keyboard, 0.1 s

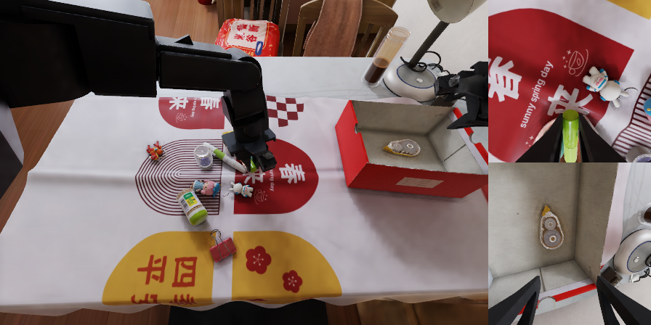R 438 340 315, 3 96 28, 8 -28 96, 60. L 22 456 250, 12 95 -28, -92 1 -39, 16. Base. Camera 500, 1 87 49, 100 -1 0

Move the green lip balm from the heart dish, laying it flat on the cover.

R> a11 r1 s5 q2 z10 L> a2 r3 s2 k1 j1 x7
